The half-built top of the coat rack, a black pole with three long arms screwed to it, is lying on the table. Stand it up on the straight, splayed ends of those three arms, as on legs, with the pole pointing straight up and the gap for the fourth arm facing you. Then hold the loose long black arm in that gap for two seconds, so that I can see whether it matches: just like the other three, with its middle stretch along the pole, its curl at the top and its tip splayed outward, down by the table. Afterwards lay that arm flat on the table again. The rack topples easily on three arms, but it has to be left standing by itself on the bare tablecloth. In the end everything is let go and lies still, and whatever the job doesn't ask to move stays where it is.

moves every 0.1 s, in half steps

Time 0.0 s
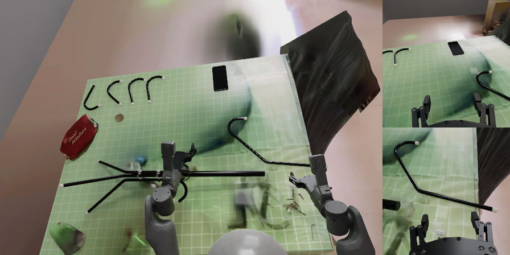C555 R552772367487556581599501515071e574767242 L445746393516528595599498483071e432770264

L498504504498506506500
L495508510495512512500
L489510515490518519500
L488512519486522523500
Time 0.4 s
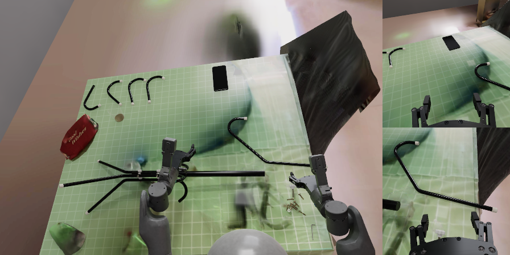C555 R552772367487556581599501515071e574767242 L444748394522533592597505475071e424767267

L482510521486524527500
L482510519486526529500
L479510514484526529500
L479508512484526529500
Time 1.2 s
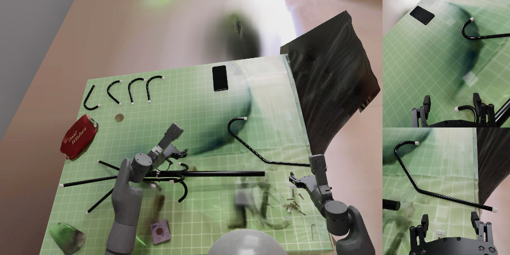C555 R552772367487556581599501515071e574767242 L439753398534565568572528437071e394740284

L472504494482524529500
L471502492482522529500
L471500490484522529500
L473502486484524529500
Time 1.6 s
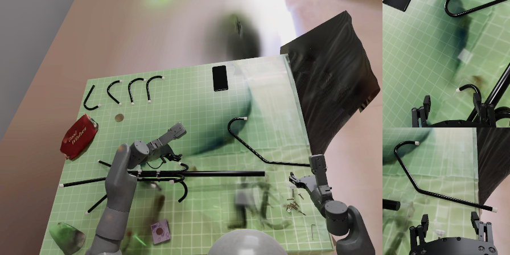C555 R552772367487556581599501515071e574767242 L434755395530580552554531421071e390726290

L471502484482524529500e490428525
L471502484482524529500e494426524
L467502481482522529500
L470504480482522529500
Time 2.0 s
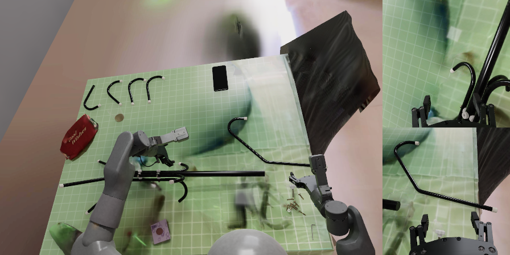C555 R552772367487556581599501515071e574767242 L428757390519593533529527408071e389711296

L477508480482524527500
L476510478480524527500
L474516478478522528500
L476520478478522528500
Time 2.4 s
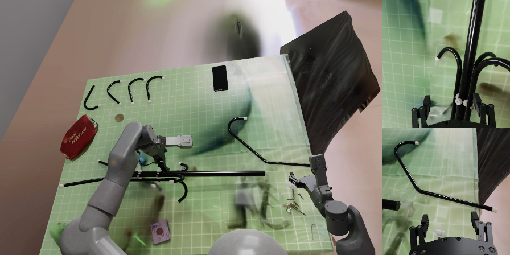C555 R552772367487556581599501515071e574767242 L424761384506599515509515401071e393697301

L482528478478520526500
L483534481480516525500
L489530485484512519500
L495524490487510513500
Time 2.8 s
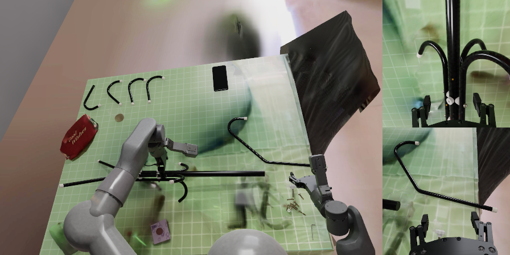C555 R552772367487556581599501515071e574767242 L422767381494600503497503400071e400688306

L496510496494506506500
hold
hold
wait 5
L496516498500498500500
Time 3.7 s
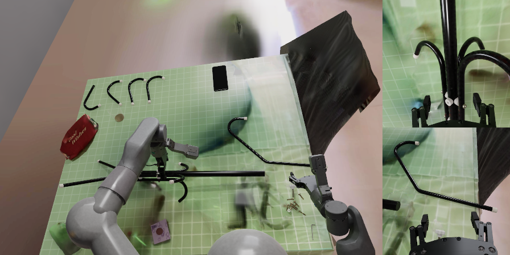C555 R552772367487556581599501515071e574767242 L422768380491600500494500400071e402687307

L492530495
L493546491498496500500
L493552491e506502504
L494546494e510496505
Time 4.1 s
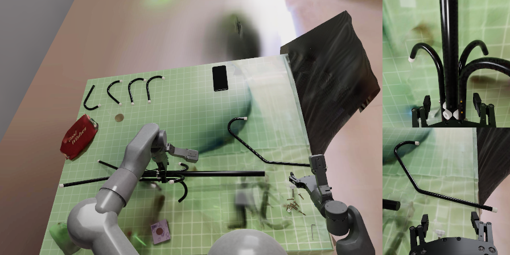C555 R552772367487556581599501515071e574767242 L420777379492600500497500400071e402689307

L492534497
L498522500
L500518498
L502508498
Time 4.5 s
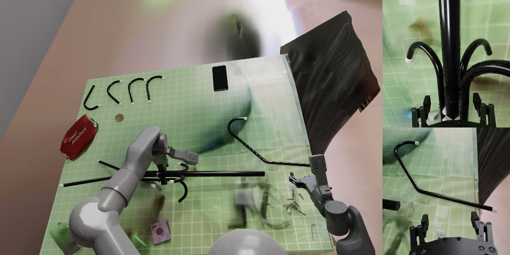C555 R552772367487556581599501515071e574767242 L419781379492600500497500400071e402690308

L504504498e506490502
L504504498e506488502
hold
hold
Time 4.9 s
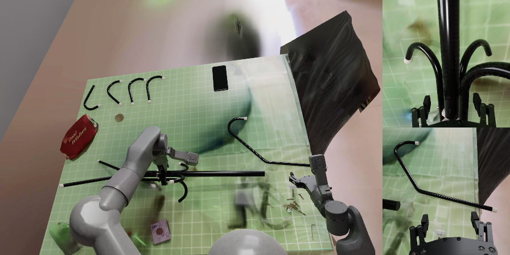C555 R552772367487556581599501515071e574767242 L419781379492600500497500400071e403689308

hold
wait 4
L500506500502500500493
L500512500502500500493
L498516498500500500491
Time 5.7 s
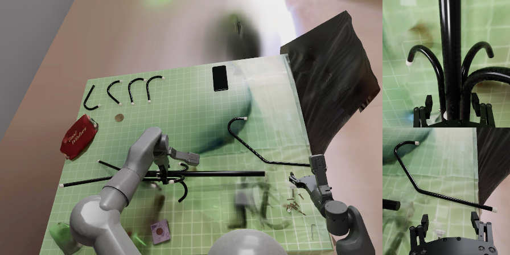C555 R552772367487556581599501515071e574767242 L420782380492600501496501400065e403689308

L496516496498498500495
L496512498
L498508498e508494505
L500504498500500500469e508492503
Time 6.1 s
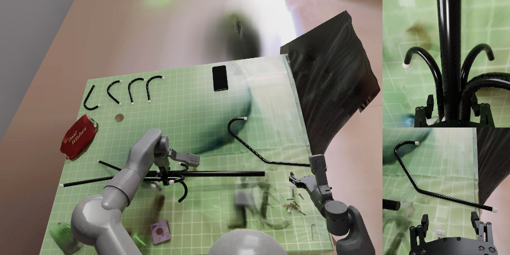C555 R552772367487556581599501515071e574767242 L420785379492600500497500400060e404689309

L496498500500500502469
L500500500500500502480
L500500500500500500483
L500500500500500500483
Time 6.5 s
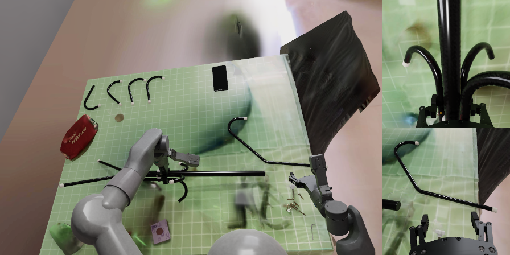C555 R552772367487556581599501515071e574767242 L420784379491600501497500400047e404688309

L500500500500500500483
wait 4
L500486500
L500474502
L505454518510500501490
L509440533518498501490
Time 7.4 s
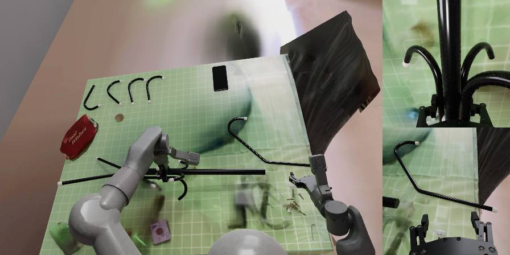C555 R552772367487556581599501515071e574767242 L420779381491600504497503400047e403686308

L509426543526494498490
L504420548532490497490
L494422548535484495490
L492424546535484493490
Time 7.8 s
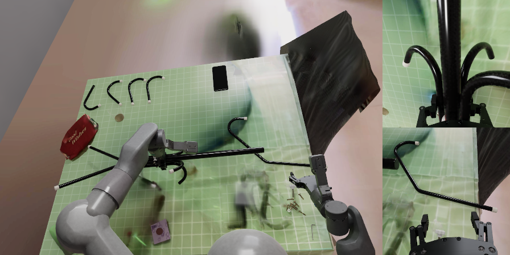C555 R552772367487556581599501515071e574767242 L421765390492597524506525403047e399680303

L489428541537484491490
L487430539537484491490
L485434535535484491490
L485432537535482491490
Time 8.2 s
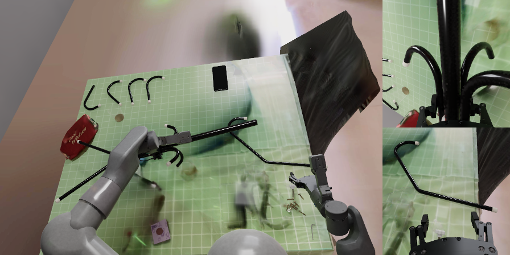C555 R552772367487556581599501515071e574767242 L417753397492588547519547414047e391680296

L485432535535482491490
L485430535537484491490
L483432533535484491490
L482434531535482491490
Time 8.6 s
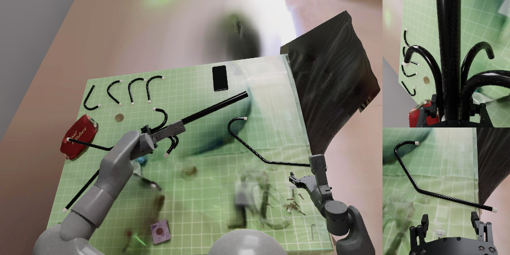C555 R552772367487556581599501515071e574767242 L414740404490574566532565432047e386682290

L480436530535482489490
L480434530535482489490
L476436528533482489490
L478436528533482489490
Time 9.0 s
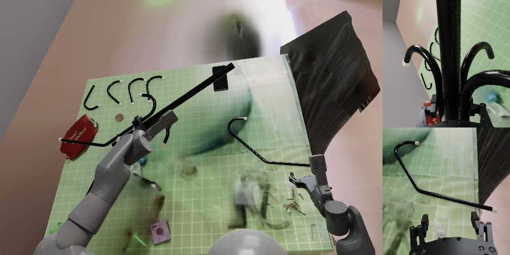C555 R552772367487556581599501515071e574767242 L409728410485558580546576454047e383687287

L476438528535482489490e490536495
L478440526535482489490e494538500
L476444524531482486490
L476444526531482486490
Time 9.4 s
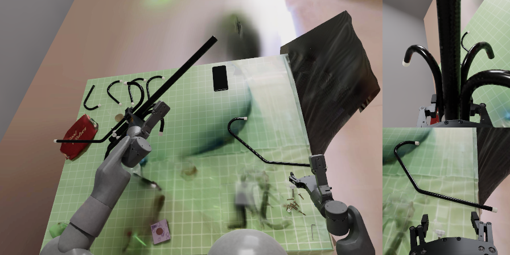C555 R552772367487556581599501515071e574767242 L405718415479542588556579476047e382693287

L474444526533480487490
L480448525533480485490
L484452521531480484490
L482454521529480484490
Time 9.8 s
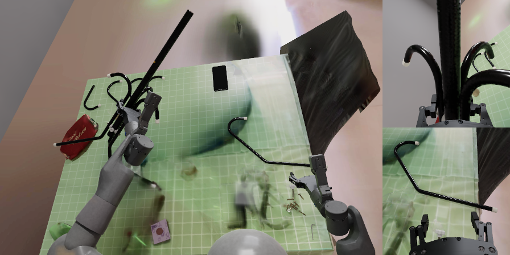C555 R552772367487556581599501515071e574767242 L399707420467522592566575506047e384699290

L484458519529480482490
L483460515529478482490
L485466511527478482490
L487468511528478480490
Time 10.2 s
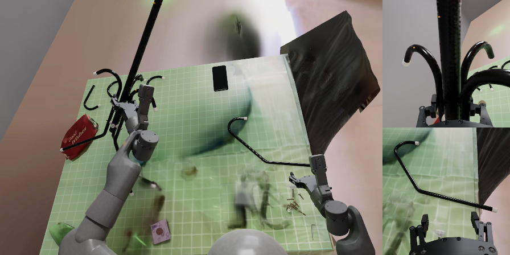C555 R552772367487556581599501515071e574767242 L396701422456511589572564528047e387703295

L487472509528478480490
L488476505526478480490
L488484503526478478490
L490486503526478478490
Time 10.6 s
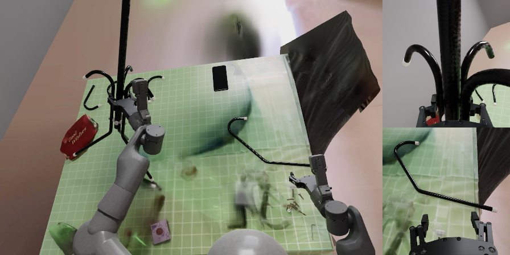C555 R552772367487556581599501515071e574767242 L393697424441502581573543553047e395709302

L490492501524476480490
L490494499524476480490e548534532
L490502497524478478490e550538528
L490512495524478476490
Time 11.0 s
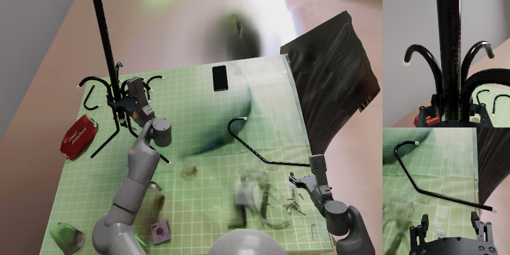C555 R552772367487556581599501515071e574767242 L390697423428499569567522570047e404715308

L491520493522478482490
L494522494519478483490
L494532494515482487490
L496534494515484489490e543534511
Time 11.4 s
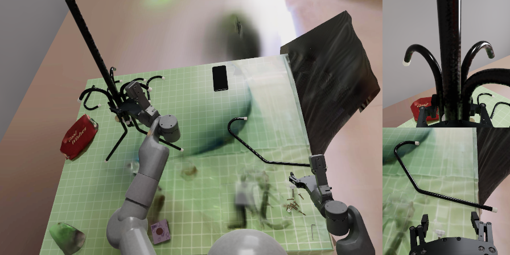C555 R552772367487556581599501515071e574767242 L389703422418499558558505581047e412718312

L496528494511488493490e540538507
L500528496507494492490
L498512498504496496490
hold
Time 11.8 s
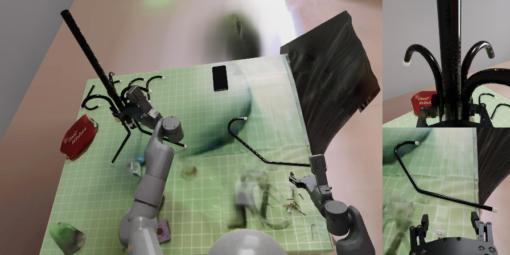C555 R552772367487556581599501515071e574767242 L388708421416500554554500584047e417723312

L500494500
L500494500
L500492500
L500492500
L500492498
L500492498
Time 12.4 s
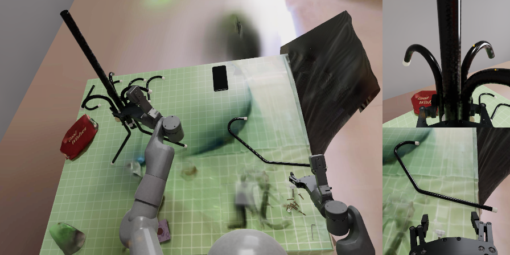C555 R552772367487556581599501515071e574767242 L388708421416500554554500584047e418723313

L500492500
L500492500
L500492500
L500492500
L500492500
L500494500
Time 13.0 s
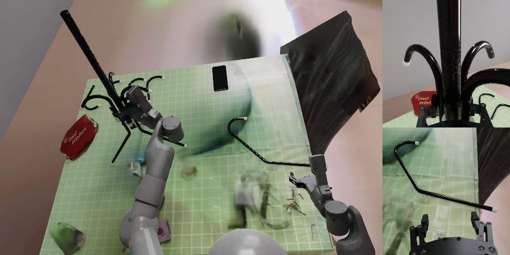C555 R552772367487556581599501515071e574767242 L388707421416500554554500584047e418723312

L502494500
L502496500
L500506500500500500505
L500518500
L498528500
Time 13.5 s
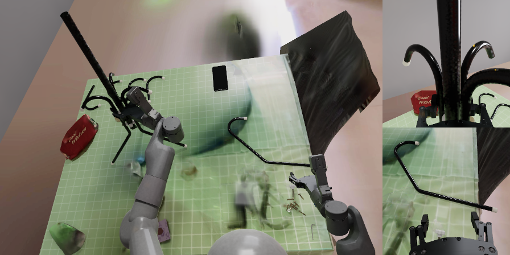C555 R552772367487556581599501515071e574767242 L388709421416500554554499584047e418724312

L500532500e513530493
L500524498e515530493
L502526498
L500514500
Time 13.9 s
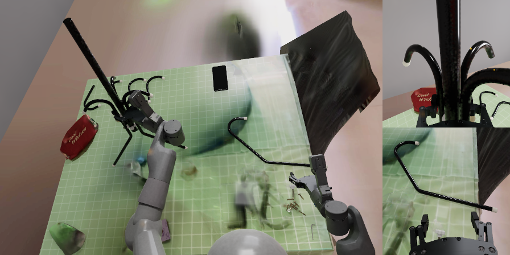C555 R552772367487556581599501515071e574767242 L388713421415500553553500585047e419728311

L502510502
L502508500e514518497
L502508500e516522495
L502512500500500496523
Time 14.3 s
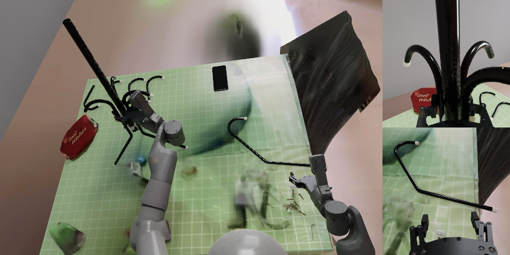C555 R552772367487556581599501515071e574767242 L388713421415499553553500585047e422730311

L502508500500502498523
L502508500500502498516
L498510500
L496510500
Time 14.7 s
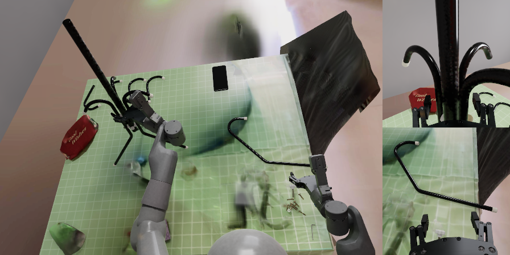C555 R552772367487556581599501515071e574767242 L389713421416499554554498584069e422730311

L496510500
L496510500
L496510498
L498510498
L500506500
hold
